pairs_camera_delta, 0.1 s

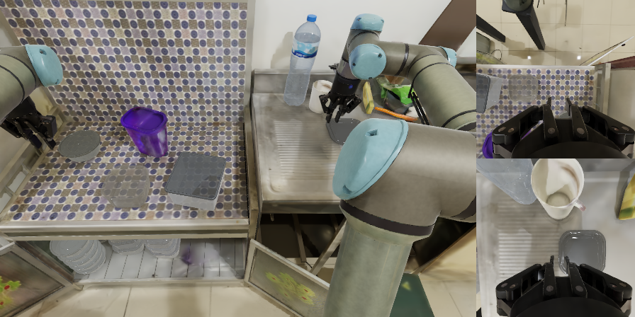R 328 -139 890, -2 68 74, 100 0 2, 26. L -548 -42 727, 0 68 73, -100 2 -2, 35. Camera 773, 2 -68 -73

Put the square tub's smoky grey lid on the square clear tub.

R: position x=+3 y=+19 z=+23 grip=-1 | L: grip=+1
